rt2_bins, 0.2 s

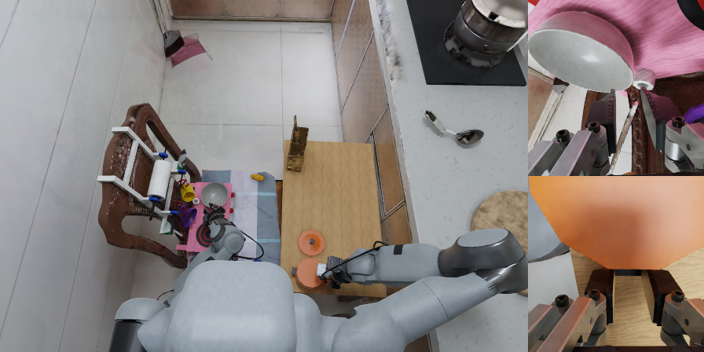R 202 -262 139, 3 17 -99, 99 -14 1, 24. L 443 202 166, 61 42 -68, -74 61 -29, 20. Camera 28 -34 1420, 41 2 -91, 5 -100 1

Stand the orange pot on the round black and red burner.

0 130 134 131 134 130 128 255 126 126 132 122 124 127 204
